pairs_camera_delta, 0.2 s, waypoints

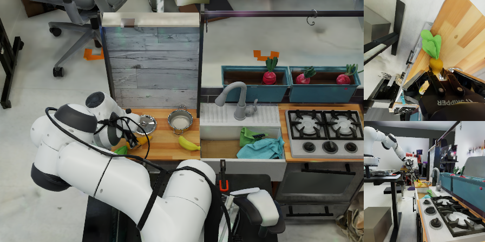R -175 81 1801, 31 44 84, -45 -71 54, 27. Camera 1508, 0 -60 -80

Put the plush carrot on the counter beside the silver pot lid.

position x=+1 y=+0 z=+2 rotation rx=+0.1 ry=+0.1 rz=-0.2 grip=-26
